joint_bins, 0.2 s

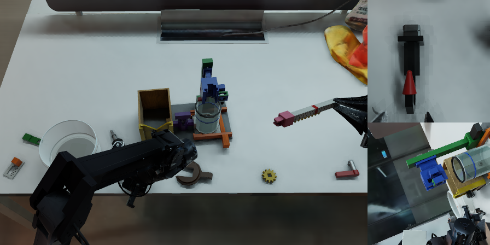R joints -28 108 99 -69 -78 30, 420 -317 254, 46 86 -23, -40 -3 -92, 14. L joints -41 122 87 -73 -34 -122, 309 164 29, 14 59 -80, 97 -24 -1, 24. Camera -4 -5 852, 51 4 -86, 6 -100 0

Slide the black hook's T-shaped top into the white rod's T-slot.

128 128 128 128 128 128 0 130 128 124 133 127 130 66
